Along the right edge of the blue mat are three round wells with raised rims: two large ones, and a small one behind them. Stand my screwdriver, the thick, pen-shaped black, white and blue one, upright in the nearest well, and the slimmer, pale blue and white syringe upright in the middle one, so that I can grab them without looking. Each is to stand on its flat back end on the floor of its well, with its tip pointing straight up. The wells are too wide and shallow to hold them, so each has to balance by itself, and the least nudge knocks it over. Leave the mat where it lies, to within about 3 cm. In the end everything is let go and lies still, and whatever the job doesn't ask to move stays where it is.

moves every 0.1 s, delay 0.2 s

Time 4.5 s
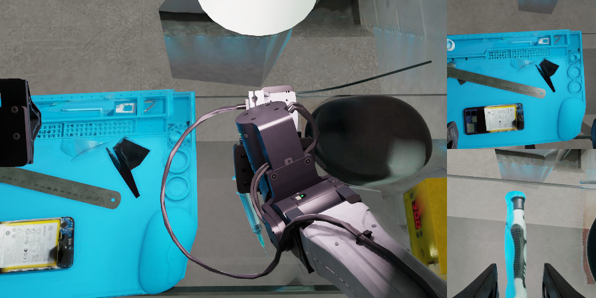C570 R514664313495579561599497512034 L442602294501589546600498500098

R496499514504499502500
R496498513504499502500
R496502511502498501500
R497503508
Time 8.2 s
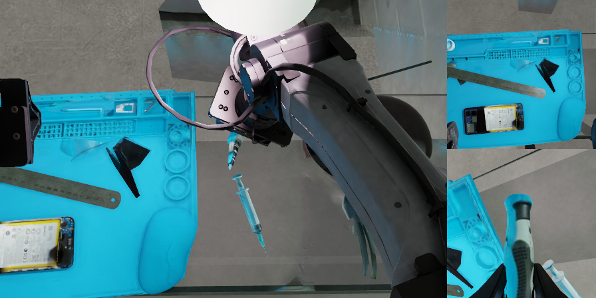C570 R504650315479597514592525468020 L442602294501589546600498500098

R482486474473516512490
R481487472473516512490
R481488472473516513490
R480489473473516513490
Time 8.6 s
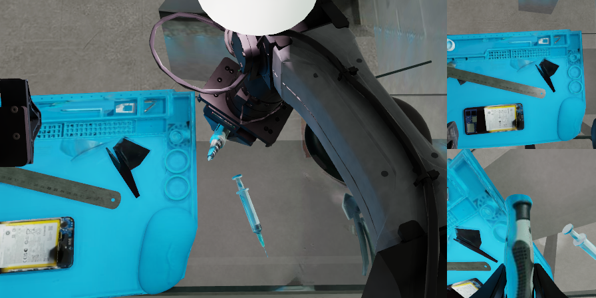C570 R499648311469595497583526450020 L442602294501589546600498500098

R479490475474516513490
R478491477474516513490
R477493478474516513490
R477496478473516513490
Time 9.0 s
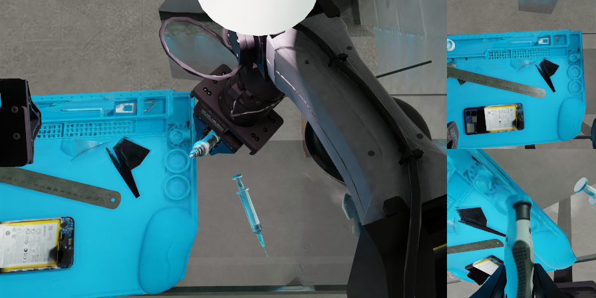C570 R493648306457588482572522434020 L442602294501589546600498500098

R484496481479512509490
R486499481479511508490
R487501483480511508490
R487503485481510509490
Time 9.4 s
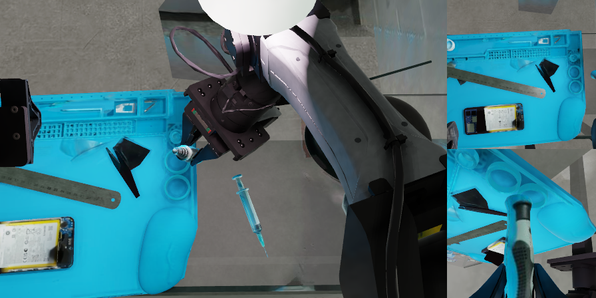C570 R488648302446579473561515422020 L442602294501589546600498500098

R490501487484508507490
R492500490486507506490
R493499491487507506490
R493501490486507506490
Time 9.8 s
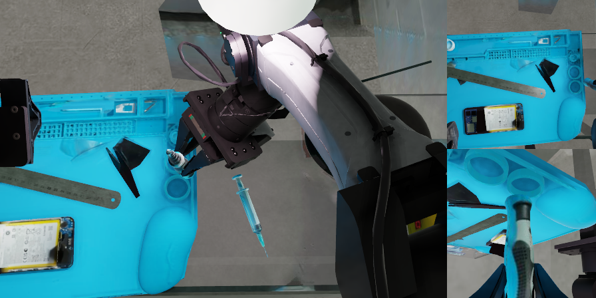C570 R485651299439572467554508416020 L442602294501589546600498500098

R493501490486507505490
R494501491489505504490
R495499491491504503490
R496498492493502502490
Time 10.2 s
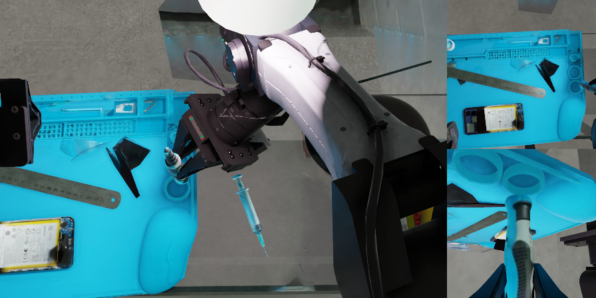C570 R484652299434567466550504413020 L442602294501589546600498500098

R497497492493502501490
R497496492493502501490
R498496491493501501490
R498496490493501501490
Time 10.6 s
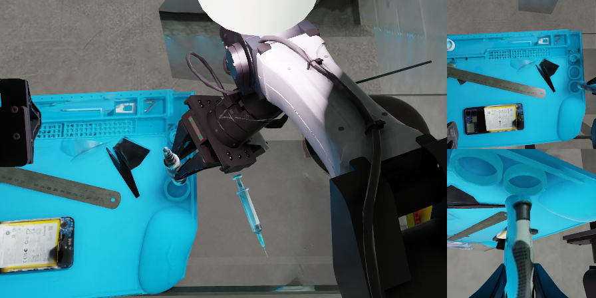C570 R483653299433566466548504413020 L442602294501589546600498500098

R498496490493501501490
R498496490493501501490
R499497491494501500490
R500498493496500500490
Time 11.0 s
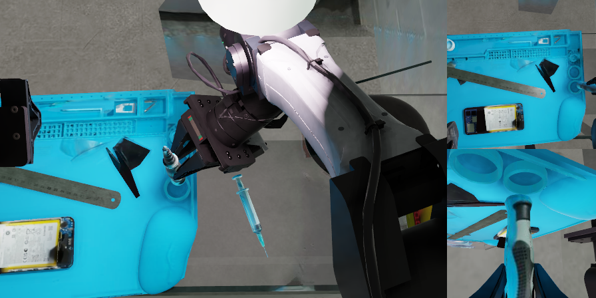C570 R483653298432565466548503412020 L442602294501589546600498500098

R501499496
hold
hold
hold
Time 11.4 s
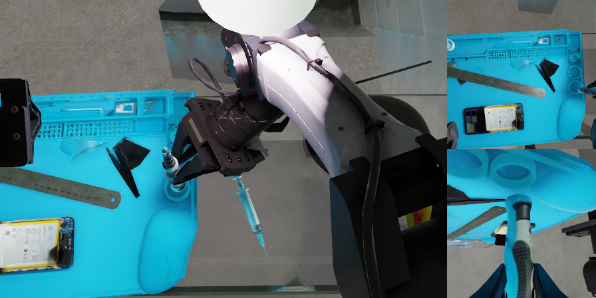C570 R483652297432563463547499412020 L442602294501589546600498500098

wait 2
R499504502
R498508503502500501490
R497512503
R497514504
R497511505
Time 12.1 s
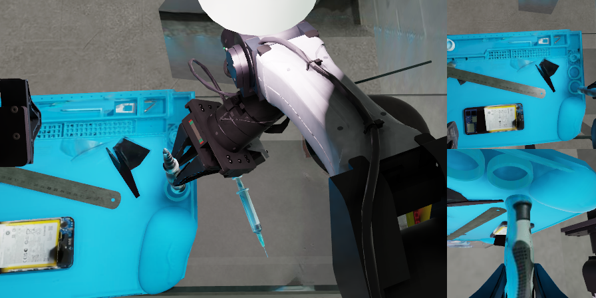C570 R483653296432563463547498412020 L442602294501589546600498500098

R497510506503500501490
R497509505503500501490
R497509504
R497510504
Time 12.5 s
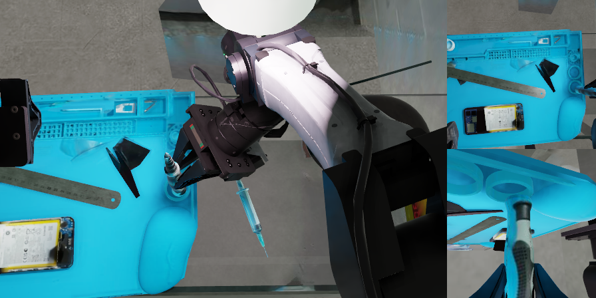C570 R483656296432563463547498412020 L442602294501589546600498500098

R497509504
R497508504
R497508504
R497508504
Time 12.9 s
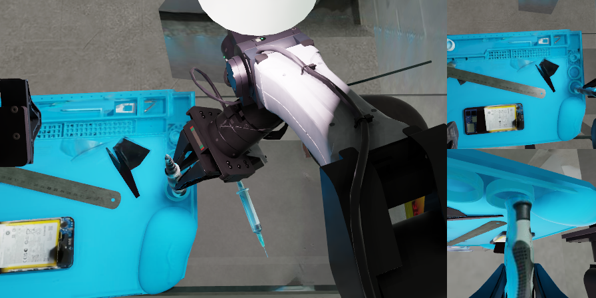C570 R483658296432563463547498412020 L442602294501589546600498500098

R497508504
R497508504
R497508504
R498508503
R498508503
R498508503
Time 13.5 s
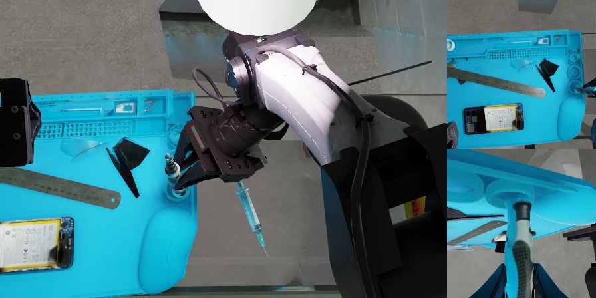C570 R483658296431562463546498411020 L442602294501589546600498500098

R498508503
R498508503
R498508503
R498508503
R498508503
R498508503
R497502504
R497497505
R497498506
R497499507
R497501506
R497502506503499500490
R497504506503499500490
R497505506503499500490
R497506505503499500490
R497508505503499500490
R497508505503499500490
R497508505503499500490
R497508505503499500490
R497508504503499500490
R497508504503499500490
R498508504503498500490
R498508504503498500490
R498508504503498500490
R497508505503498500490
R497508505503498500490
R497508505503498500490
R497508505504498500490
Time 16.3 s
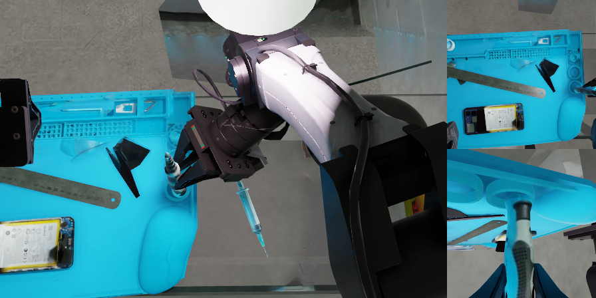C570 R483658296431562463545497411020 L442602294501589546600498500098

R497508505504498499490
R497508505504498499490
R497508505504498499490
R497501505504498499490
R497493504503498499490
R497491505504498499490
R498488505504498499490
R501487504503499499490
R502488504
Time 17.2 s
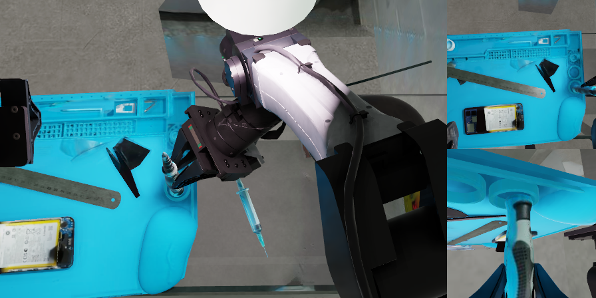C570 R482658297431562462546498411020 L442602294501589546600498500098

R503489502
R503490501
R503490501
R503490501
R503491501
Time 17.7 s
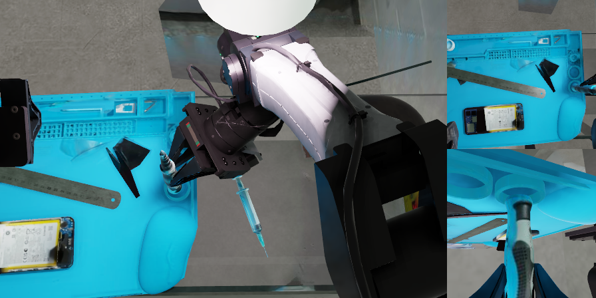C570 R482657298431562463546499411020 L442602294501589546600498500098

R503492500
R502494499
R502495499
R501495500
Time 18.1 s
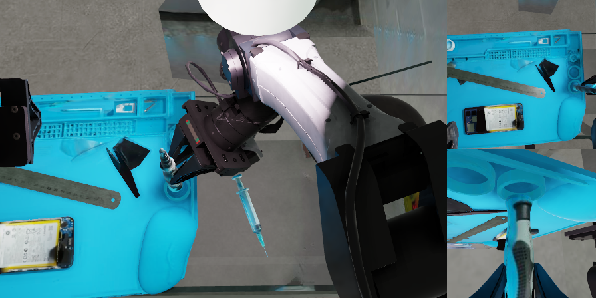C570 R482656298432563463547499412020 L442602294501589546600498500098

R500496501
R499496501
R499496501
R500497501
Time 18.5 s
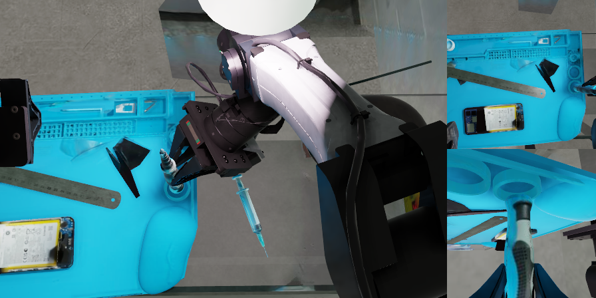C570 R482656297432563462547498412020 L442602294501589546600498500098

hold
hold
hold
hold
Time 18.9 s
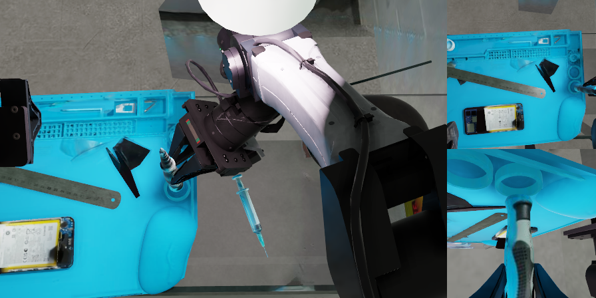C570 R482655297432563463547499412020 L442602294501589546600498500098

R499503501
R499505501
R499507502
R499508502
R499510502
R499512502
R500513501
R500515500
R500516498
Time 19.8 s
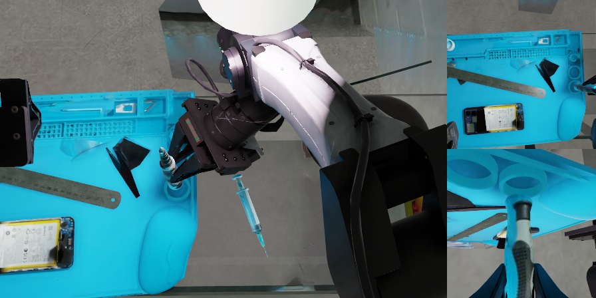C570 R482655298431563464547501412020 L442602294501589546600498500098

R501518497
R501518496
R501517497
R500515497
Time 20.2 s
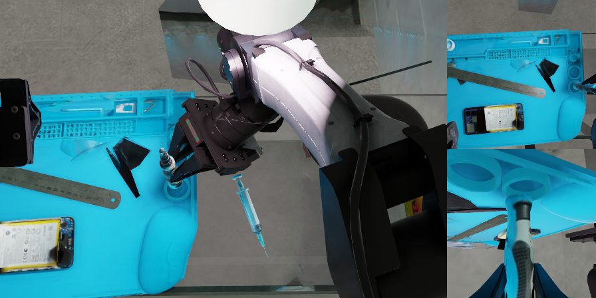C570 R482656298431563465547502412020 L442602294501589546600498500098

R500515497
R501514497
R501514497
R501512498
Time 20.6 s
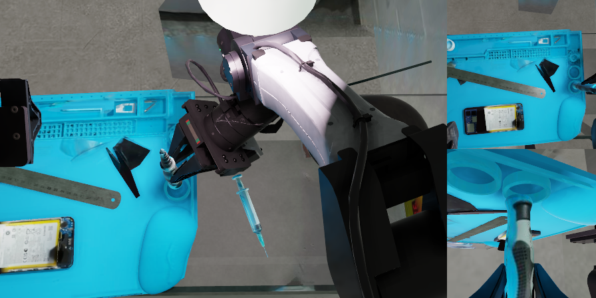C570 R482657298431563465547502412020 L442602294501589546600498500098

R500510498
R500506499
R500502499
hold
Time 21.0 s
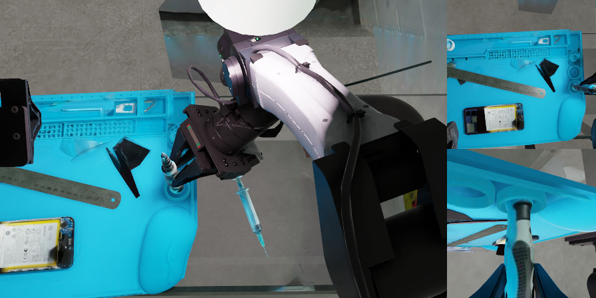C570 R482660298432563463547500412020 L442602294501589546600498500098

hold
R500501500500500500515
R500501500500500500515
R500501500500500500513
hold
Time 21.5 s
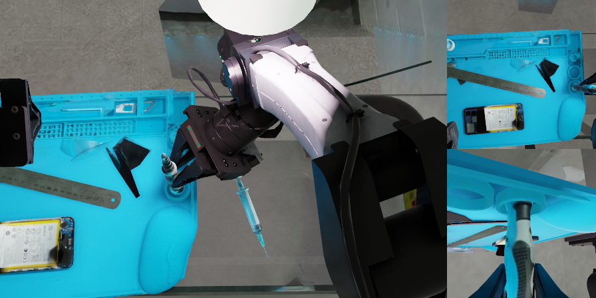C570 R482660298432563463547500412027 L442602294501589546600498500098

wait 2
R504497501
R507493503
R515485507
R523477511
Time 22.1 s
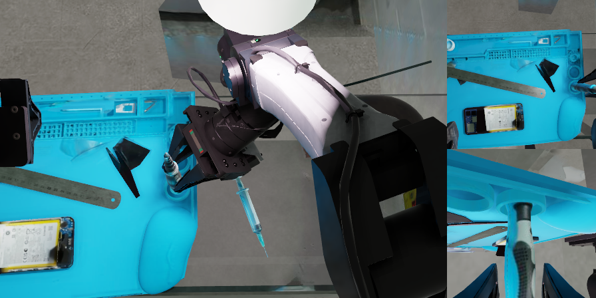C570 R482660298432563463547500412034 L442602294501589546600498500098

R528471513
R529470510
R521480502
R512489496497497498500
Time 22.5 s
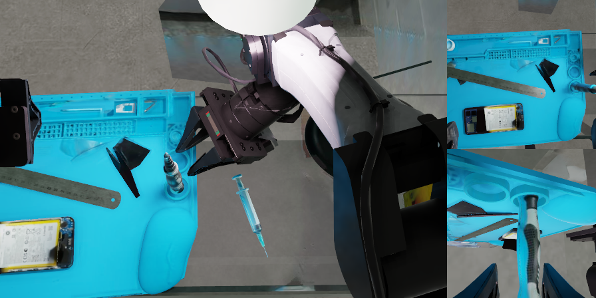C570 R488654303430563466545502411034 L442602294501589546600498500098

R506495493497497498500
R503496495498498499500
R502495498
R502495498
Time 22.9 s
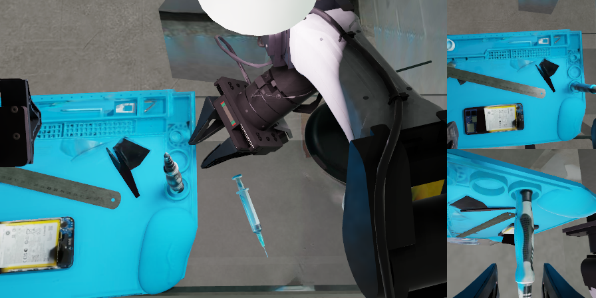C570 R492652303430562464546500411034 L442602294501589546600498500098

R502496499
R501497500
R501498500
hold
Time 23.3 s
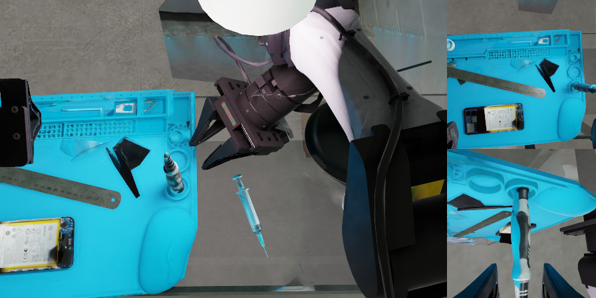C570 R492651303431562463547500412034 L442602294501589546600498500098

hold
hold
R500498500505497498500
R501497500510494495500
R503493499516491493500
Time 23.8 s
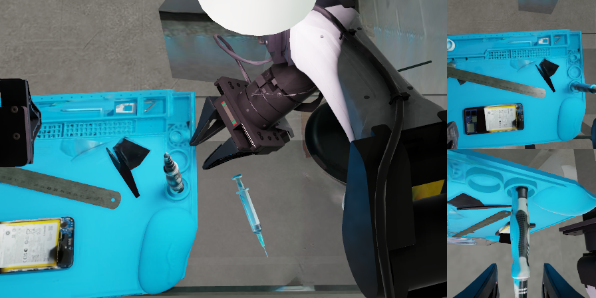C570 R492650303432563463548500412034 L442602294501589546600498500098

R504487498522488492500
R505484495526486491500
R507486492528485491500
R510494491527485490500
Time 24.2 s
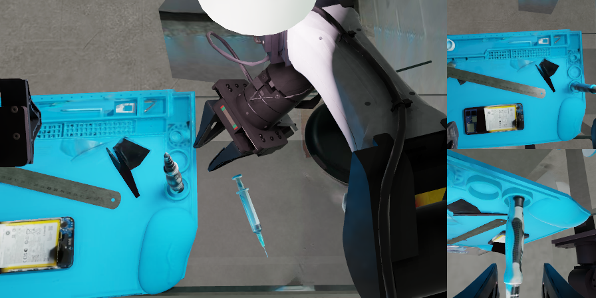C570 R494650302439571465555506416034 L442602294501589546600498500098

R511500492527485490500
R511503495527485490500
R510503497528485490500
R510503499529485491500
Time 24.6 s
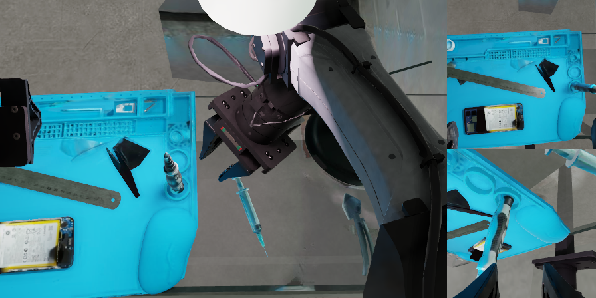C570 R497647297450583474567518428034 L442602294501589546600498500098

R509503500530484491500
R509503502530484491500
R508503503531484491500
R508504505531485491500
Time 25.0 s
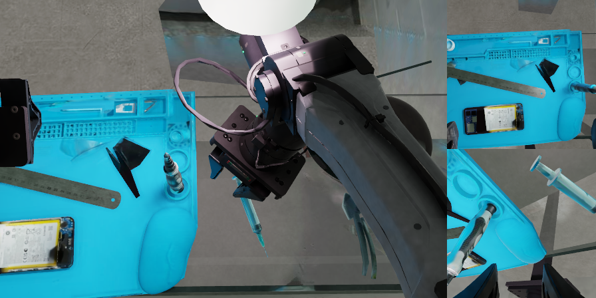C570 R501649293461591486579525444034 L442602294501589546600498500098

R508503505531485491500
R507502507531485492500
R506502508532485492500
R506502509532485492500
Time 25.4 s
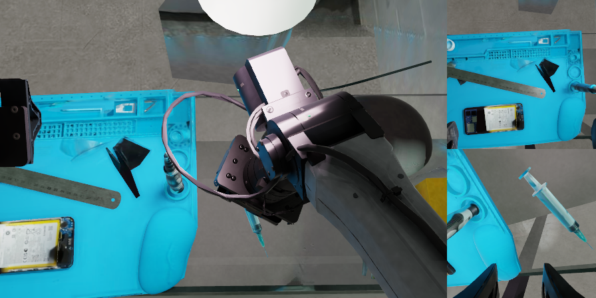C570 R504651289470595501589528464034 L442602294501589546600498500098

R505501510532485492500
R504500511532485492500
R504500512532485492500
R503500512532486492500
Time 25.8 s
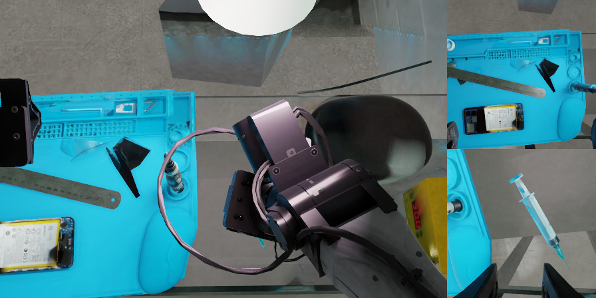C570 R508654285476595519595526486034 L442602294501589546600498500098

R503499513533486493500
R502498513533486493500
R501496514533486493500
R497491517527490496500
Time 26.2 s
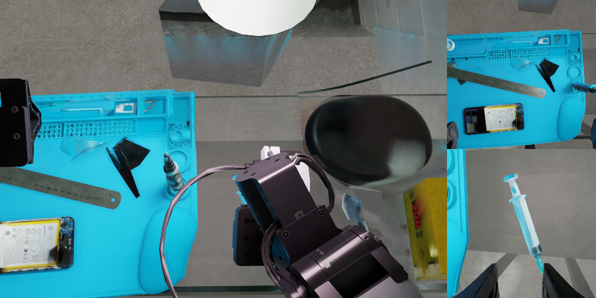C570 R511659282480591537598519507034 L442602294501589546600498500098

R496491518525491497500
R496491517524492498500
R497494513524491498500
R496493513524492499500
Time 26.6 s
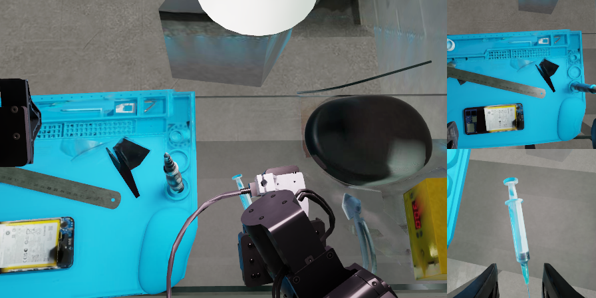C570 R512661282481584550597509522034 L442602294501589546600498500098

R494490515524492499500
R493489515522493500500
R492487515518496502500
R492486515515498504500
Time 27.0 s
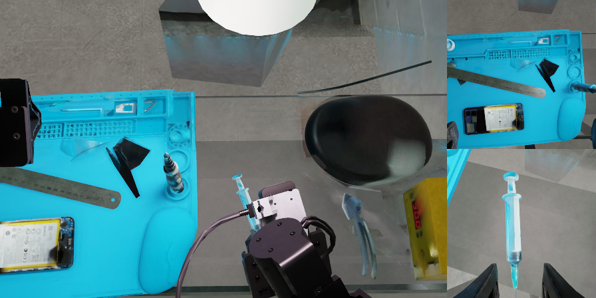C570 R513665281480578559595500532034 L442602294501589546600498500098

R492485514512499505500
R493486512510500505500
R494487511509500505500
R494488510509501505500
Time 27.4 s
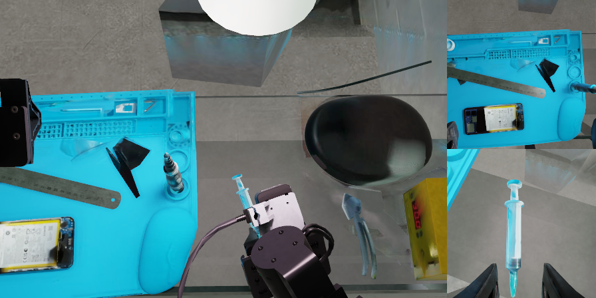C570 R513664282479574563594497535034 L442602294501589546600498500098

R494488510509501505500
R495488509508501504500
R495489508506501504500
R496491507505500503500
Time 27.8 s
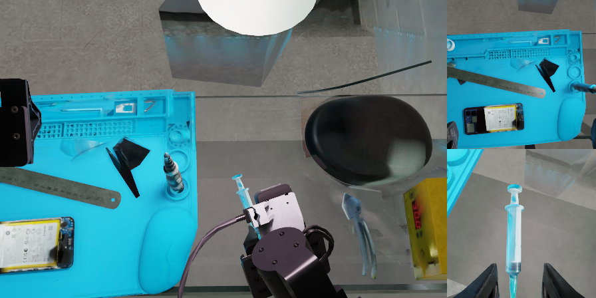C570 R512664283478572566594497535034 L442602294501589546600498500098

R497495504503500502500
R498498502
hold
hold
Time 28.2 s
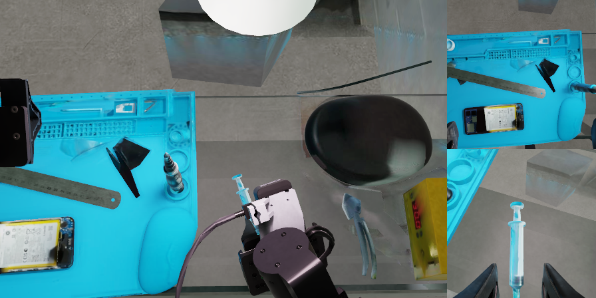C570 R511661285476568569594498535034 L442602294501589546600498500098

R501502498
R501502498
R501502499
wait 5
R498505504499500500490
R496509508499500500490
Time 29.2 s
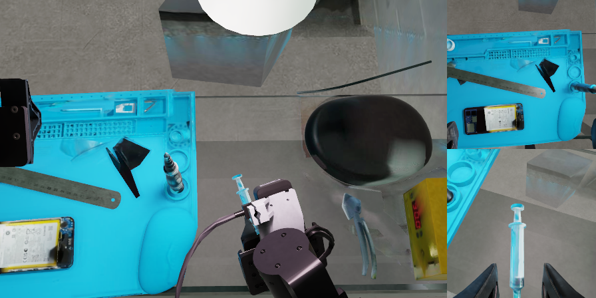C570 R511661285476568570594498535034 L442602294501589546600498500098

R493513511500500500495
R492511513
R493503512503500503500
R493500512504500504500
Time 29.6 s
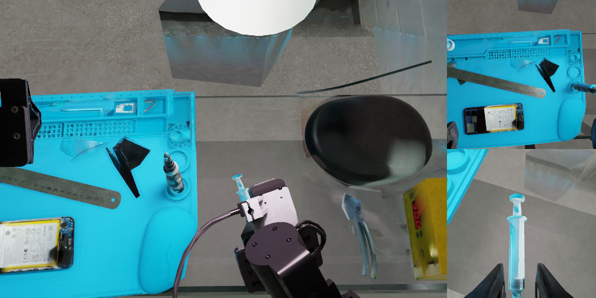C570 R511666285478571567594496535025 L442602294501589546600498500098

R494500511504500504500
R495504508503500503500
R496504506503500502500
R496502506503500503500
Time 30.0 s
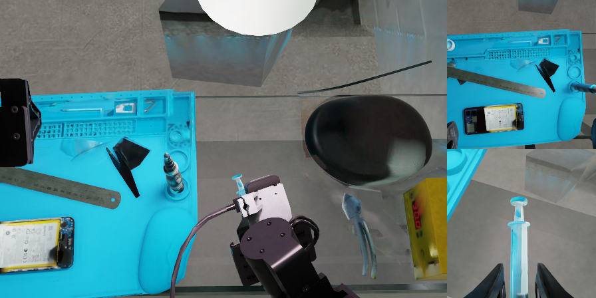C570 R509669287478570567594497535025 L442602294501589546600498500098

R496502506503500503500
R497503506502500502500
R497502505
R497501504
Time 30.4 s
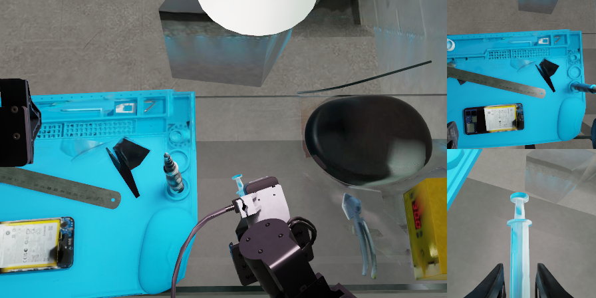C570 R509671288477570568594497534025 L442602294501589546600498500098

R498499504502500502500
R499500503
R499499502
R499499502
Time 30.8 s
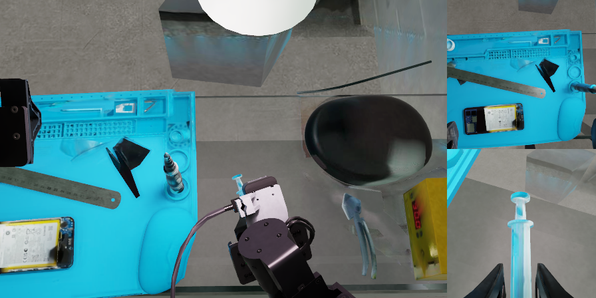C570 R509672288477569568594497534025 L442602294501589546600498500098

R499499502
R499499502
hold
hold
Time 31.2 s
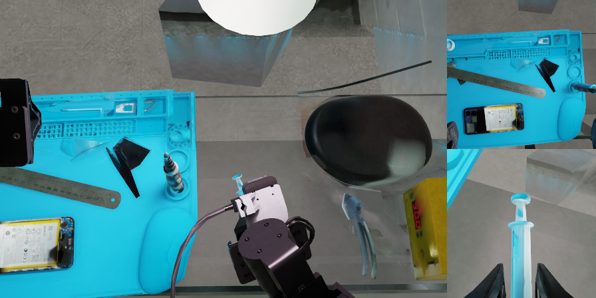C570 R508672289477569569594498534025 L442602294501589546600498500098

hold
hold
hold
R500501500500500500475
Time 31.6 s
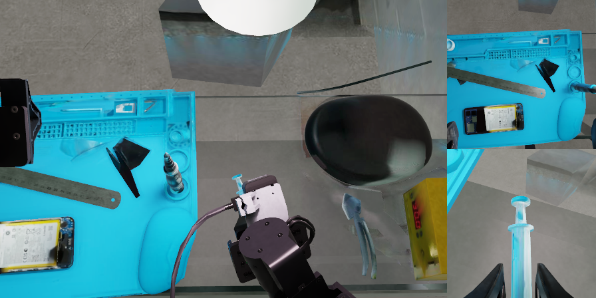C570 R508672289476569569594498534025 L442602294501589546600498500098

R500501500500500500475
R500500500500500500487
R500500499500500500487
R501500499500500500487
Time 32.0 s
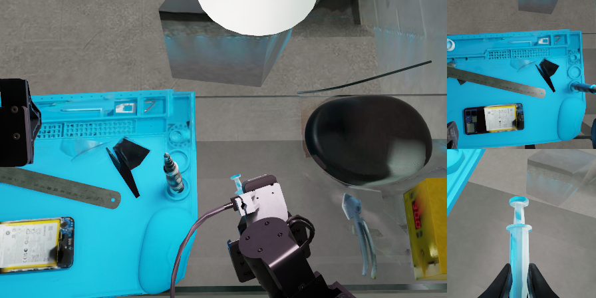C570 R508672289476568569594498534013 L442602294501589546600498500098

R501494499
R501487499
R500481500495503502490
R499477501490506504490
R498477502484510506490
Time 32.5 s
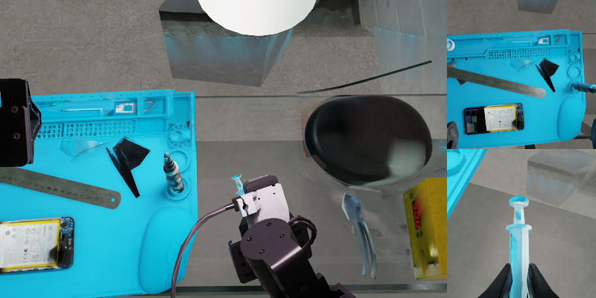C570 R508670289476568569594499534013 L442602294501589546600498500098

R499480499480513508490
R500486495476515508490
R500488494474515509490
R499490494473516509490
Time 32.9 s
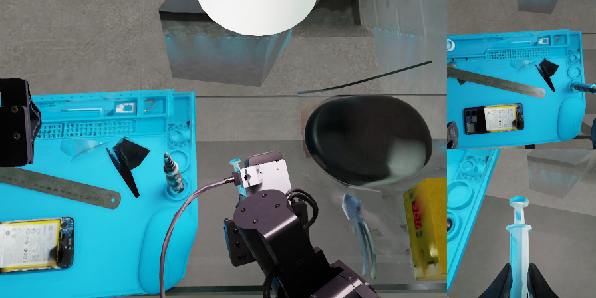C570 R507661292477573564596508526013 L442602294501589546600498500098

R498490495472516509490
R496489495473516510490
R495488496473516510490
R494488495473516510490
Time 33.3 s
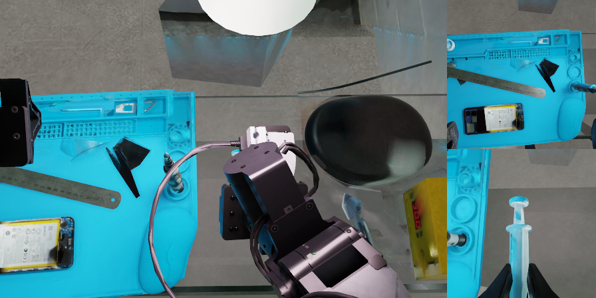C570 R505656294478584550597521507013 L442602294501589546600498500098

R493488496473516510490
R492489496473516510490
R491489497473516510490
R490489497473516510490
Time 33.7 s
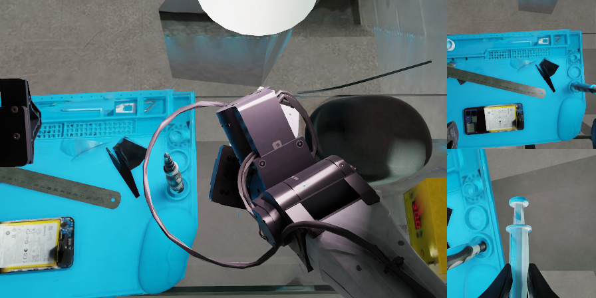C570 R503651298476591533594530486013 L442602294501589546600498500098

R489489497473516510490
R488489497473516510490
R487490497473516510490
R486491497473516510490
